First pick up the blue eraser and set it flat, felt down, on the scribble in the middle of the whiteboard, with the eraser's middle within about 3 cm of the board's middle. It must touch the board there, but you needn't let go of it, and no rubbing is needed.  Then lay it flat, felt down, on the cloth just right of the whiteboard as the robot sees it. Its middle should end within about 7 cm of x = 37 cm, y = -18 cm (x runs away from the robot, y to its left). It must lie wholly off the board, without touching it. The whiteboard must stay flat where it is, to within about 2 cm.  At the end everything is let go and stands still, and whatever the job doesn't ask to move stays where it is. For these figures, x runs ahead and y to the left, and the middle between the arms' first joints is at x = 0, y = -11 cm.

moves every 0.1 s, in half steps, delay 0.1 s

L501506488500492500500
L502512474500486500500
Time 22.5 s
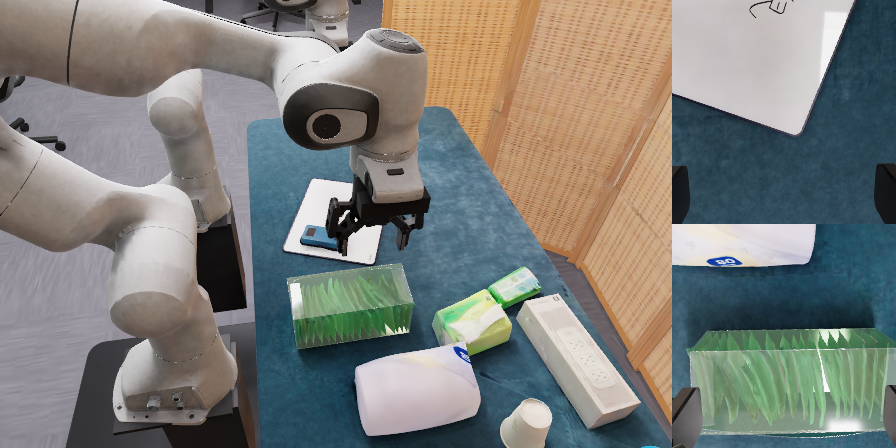C543 R513644385497600498402497483085e399558364 L493644508498600502401499485085e378557487

L503524452500474500500
L504536434500466500500
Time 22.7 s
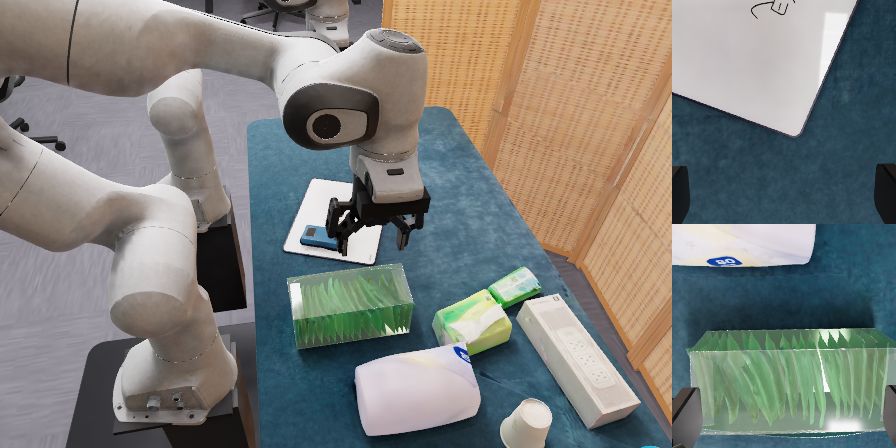C543 R513644385497600498402497483085e399558364 L494644507498600502402499481085e378557487

L505550420500456498500
L507562412500450498500
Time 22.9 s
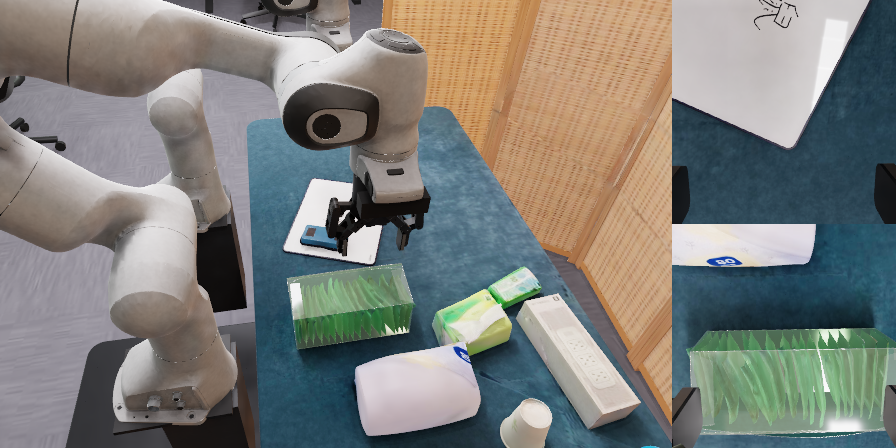C543 R513644385497600498402497483085e399558364 L494646502498600502404499473085e379557486

L508568408498446498500
L506572408498446498500
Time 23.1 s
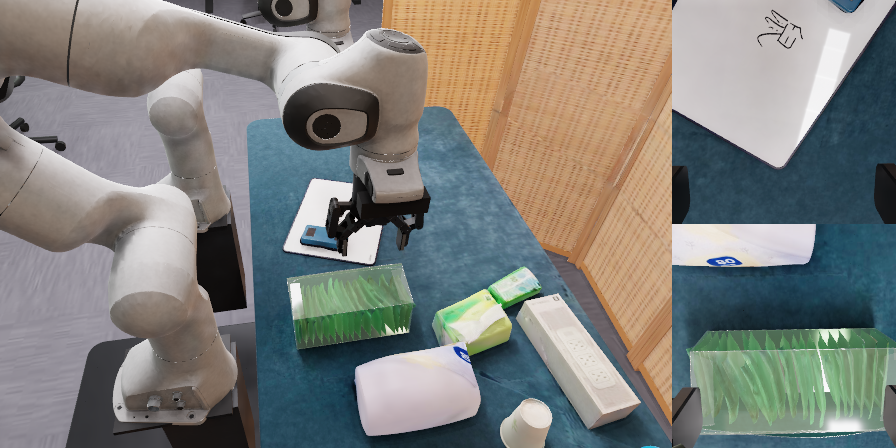C543 R513644385497600498402497483085e399558364 L494649496498600502408499462085e379557484

L508576410498444498500
L507578412498444500500
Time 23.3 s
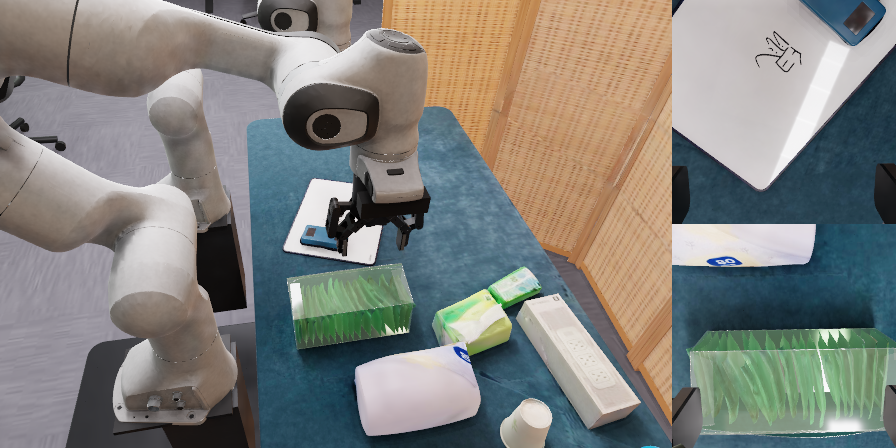C543 R513644385497600498402497483085e399558364 L495653490499600502414500450085e381557483

L505580414498444500500
L505582416498444500500
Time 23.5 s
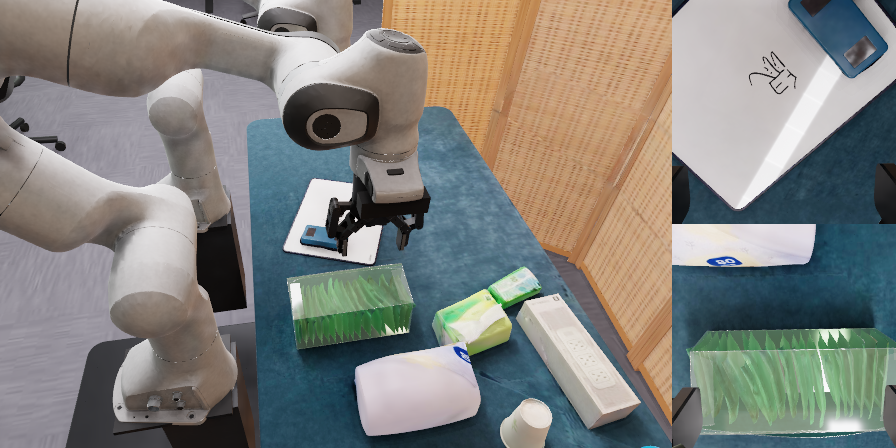C543 R513644385497600498402497483085e399558364 L495658484499600501421500438085e383556482

L505586418498444500500
L505590420498444500500
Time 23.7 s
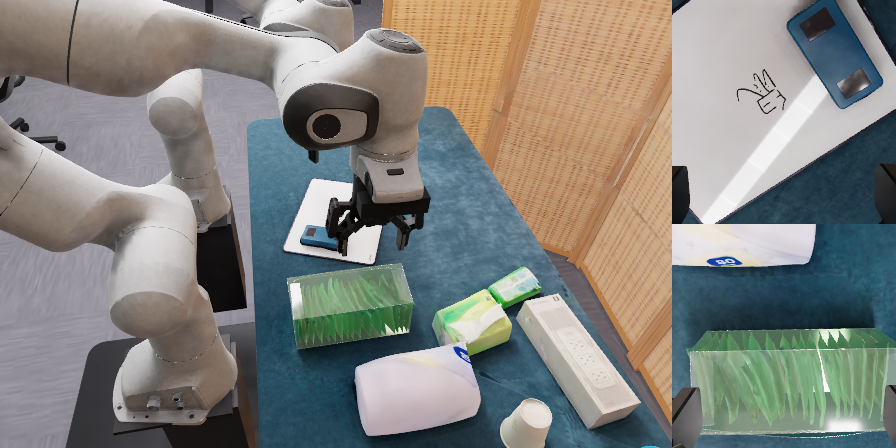C543 R513644385497600498402497483085e399558364 L496663478499600501430500428085e386555481

L505594424498444500500
L504598428498444500500
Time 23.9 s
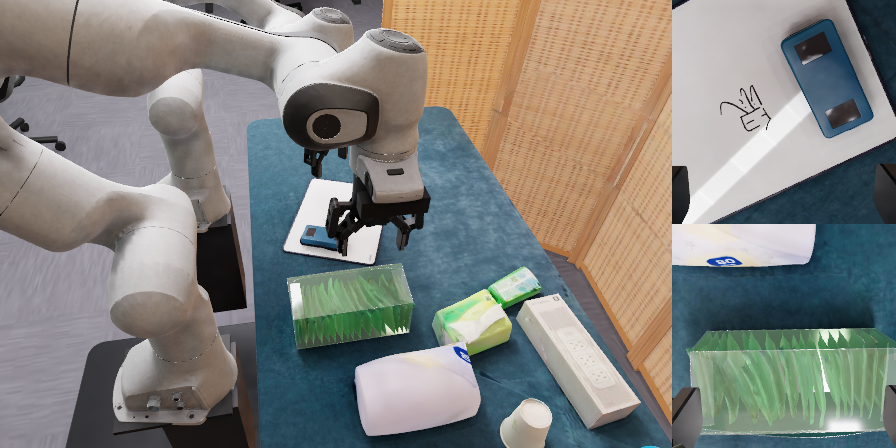C543 R513644385497600498402497483085e399558364 L497668472500600501441501420085e390554480

L504602436498444500500
L503606444498444500500
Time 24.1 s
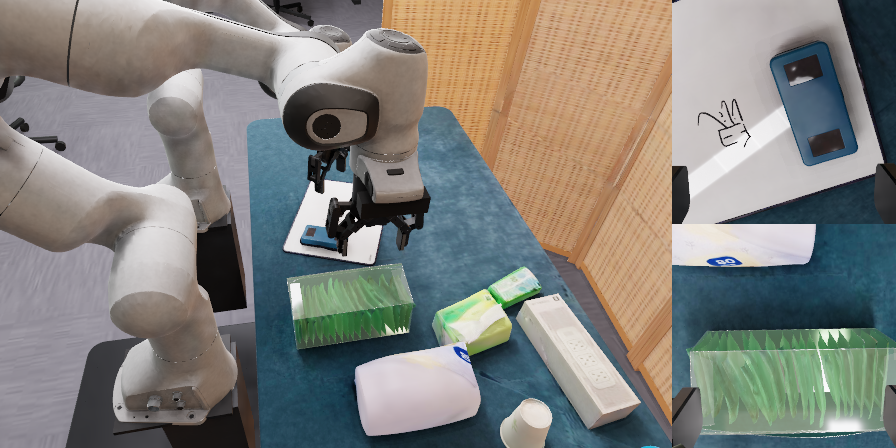C543 R513644385497600498402497483085e399558364 L497674467500600501452501412085e395553480

L503604458498446502500
L502600468496450502500
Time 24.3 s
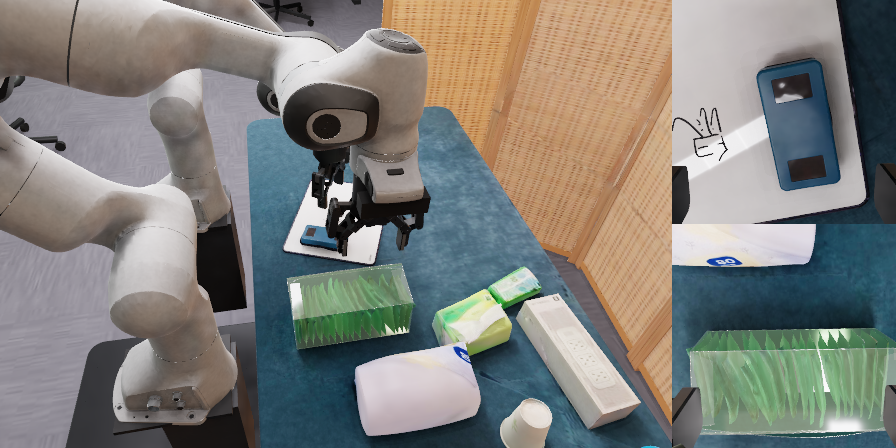C543 R513644385497600498402497483085e399558364 L497681463501600502464502407085e401552479

L501588480496462502500
L501578488496472502500
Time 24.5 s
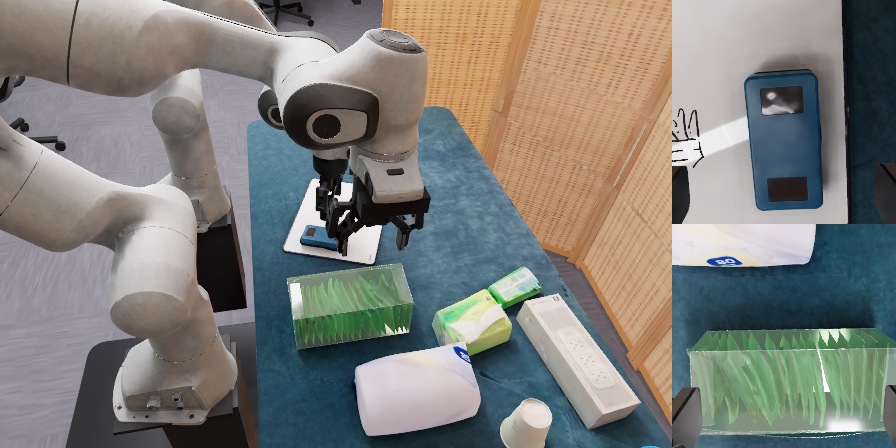C543 R513644385497600498402497483085e399558364 L497687461501600501475501403085e408551479

L500556494498484502500
L500538496500490502500
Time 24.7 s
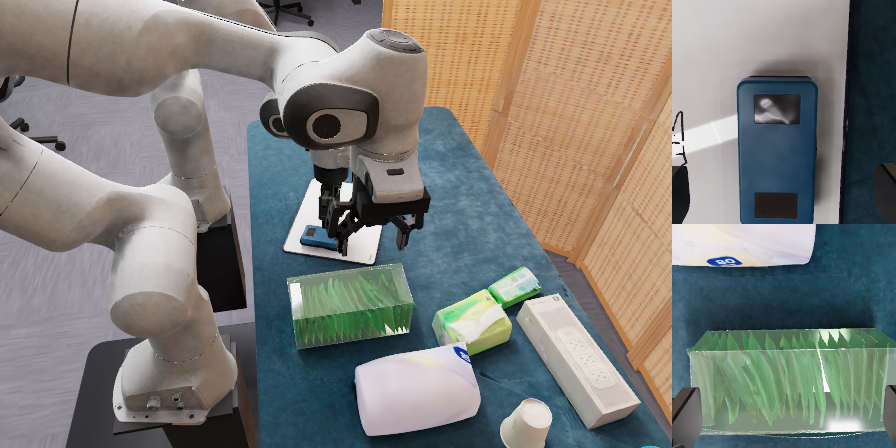C543 R513644385497600498402497483085e399558364 L497692460500600500481500402085e414551480

L500522498
L502512496
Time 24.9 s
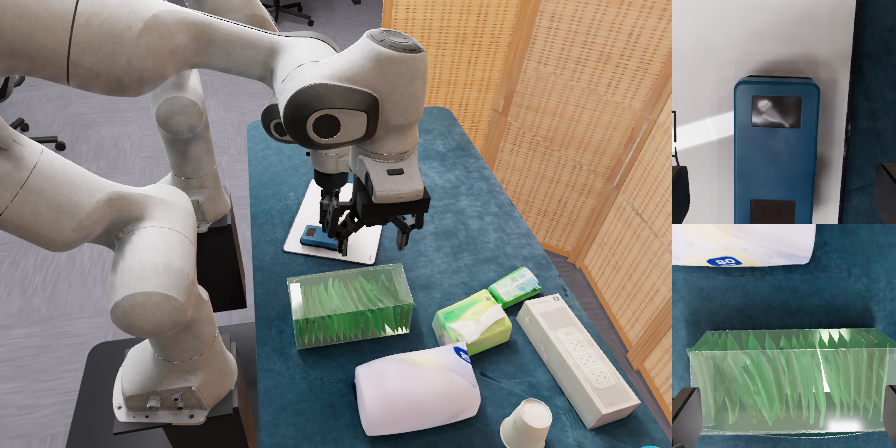C543 R513644385497600498402497483085e399558364 L497694460499600500483500401085e417551481

L502508496
L502506496
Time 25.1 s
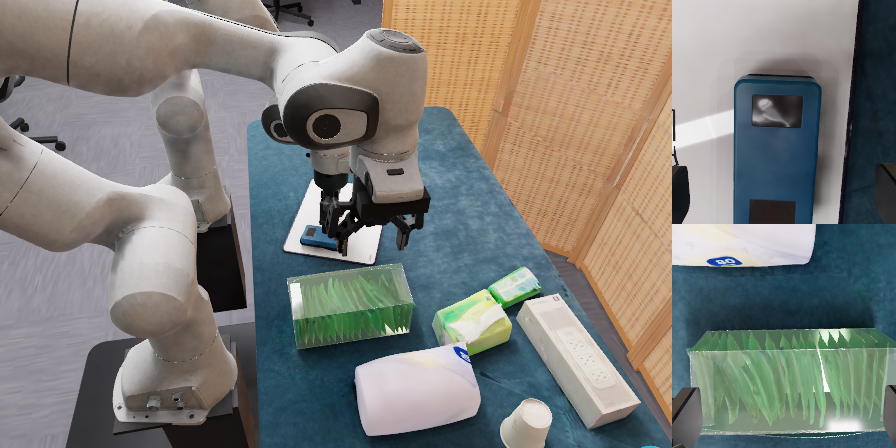C543 R513644385497600498402497483085e399558364 L497695460499600500484500401085e418551481

L502506498
L502506498
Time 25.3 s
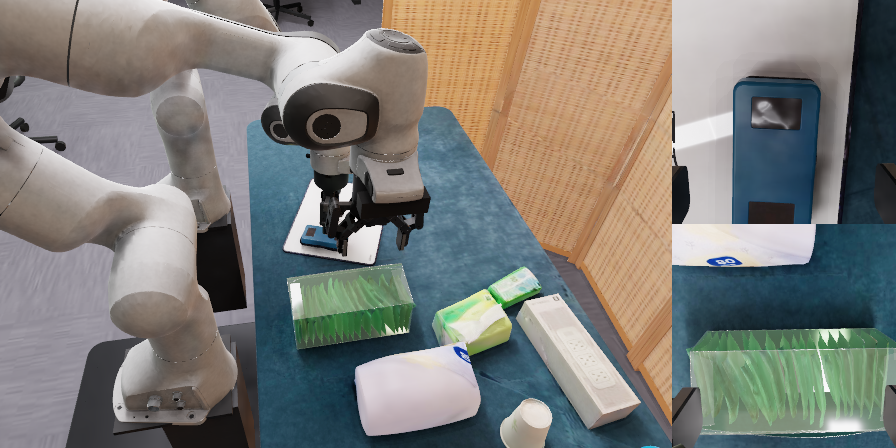C543 R513644385497600498402497483085e399558364 L497695460500600501484501401085e418551481

L500506500
hold
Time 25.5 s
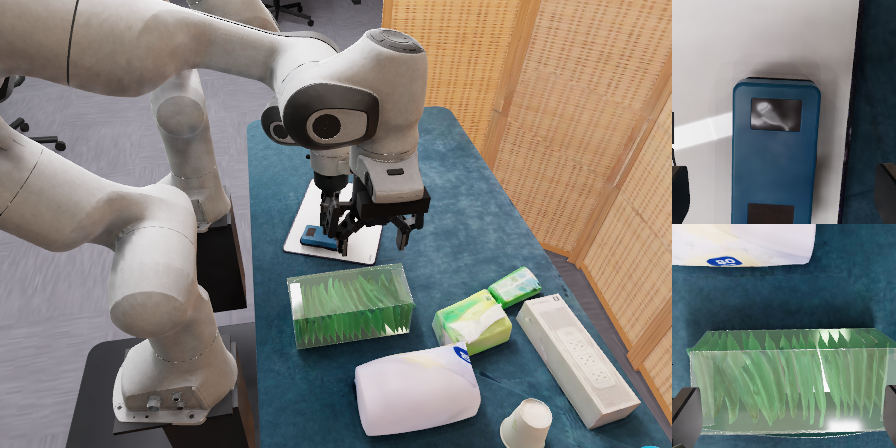C543 R513644385497600498402497483085e399558364 L497695460500600501484501401085e419551481

hold
hold
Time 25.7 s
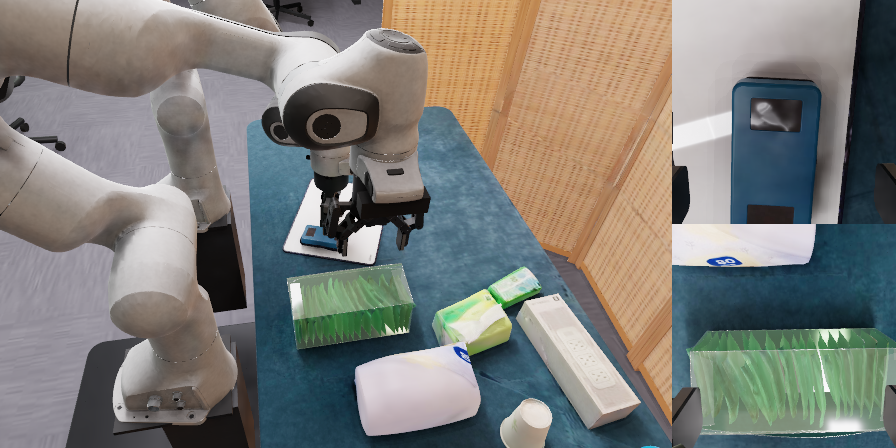C543 R513644385497600498402497483085e399558364 L497696460499600501485500401085e420551481

hold
hold
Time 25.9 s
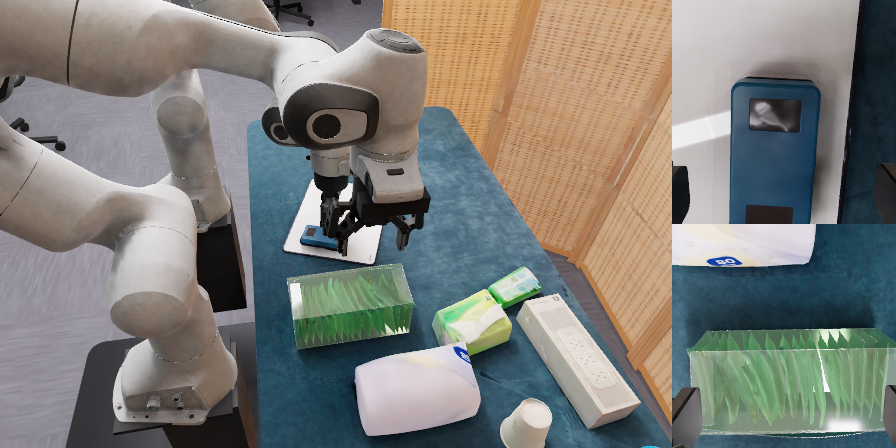C543 R513644385497600498402497483085e399558364 L497696459499600500485500401085e420551481

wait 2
L500522504500508500500
L502544506500514500500
L502570508498512500500
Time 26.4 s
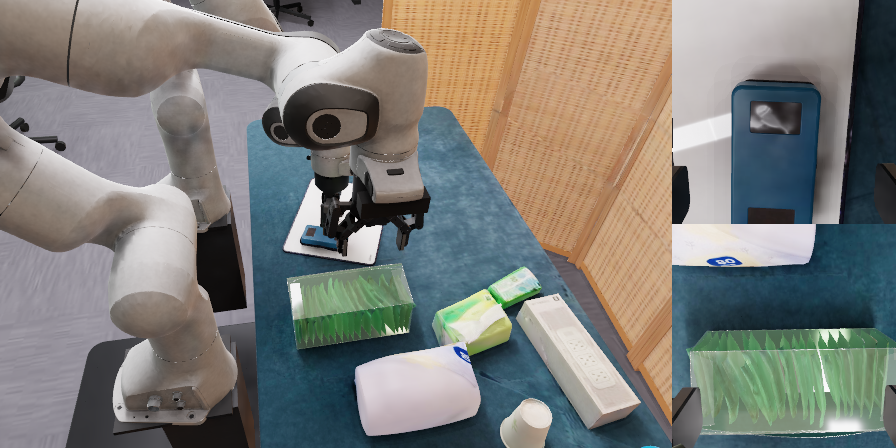C543 R513644385497600498402497483085e399558364 L498696460500600501482501402085e421551482

L496590506496506502500
L492592500494500504500
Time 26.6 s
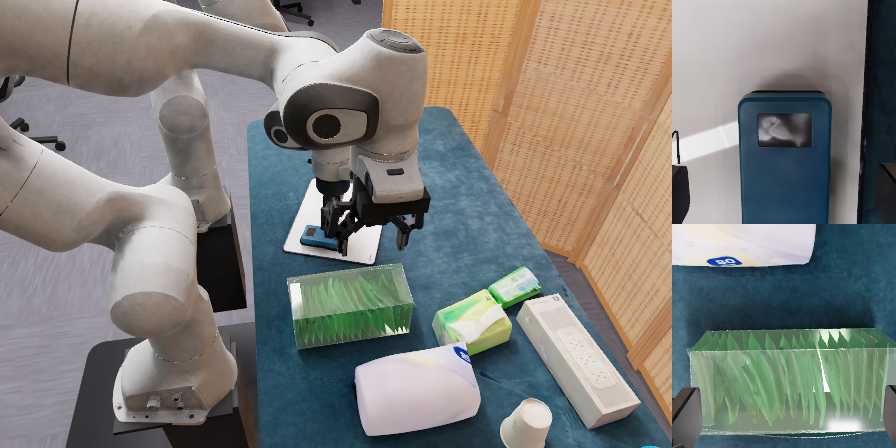C543 R513644385497600498402497483085e399558364 L499700461502600503478503402085e427551484

L488586493492498505500
L492560494494496506500
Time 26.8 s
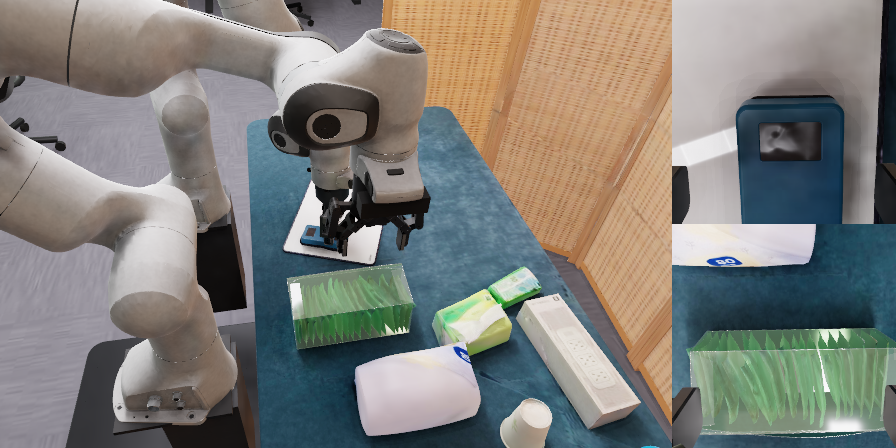C543 R513644385497600498402497483085e399558364 L498706462502600503477503403085e436553488

L498536492496498506500
L502516492
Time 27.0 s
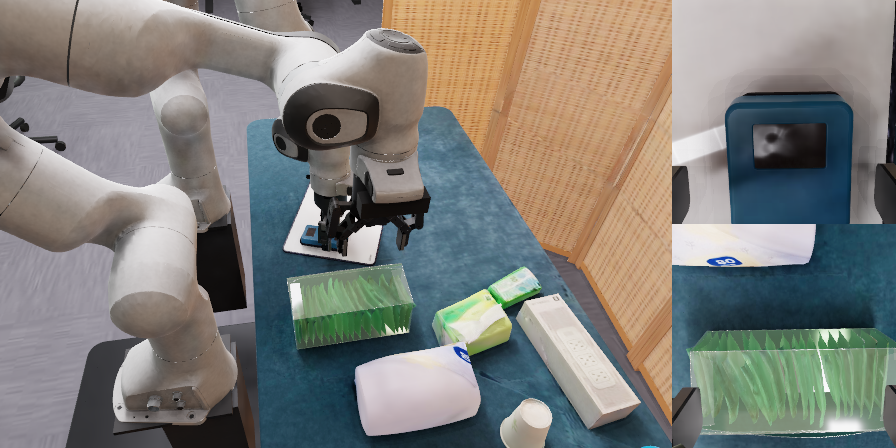C543 R513644385497600498402497483085e399558364 L497711462500600501478501402085e443555492

L504504494
L504500498502500498460
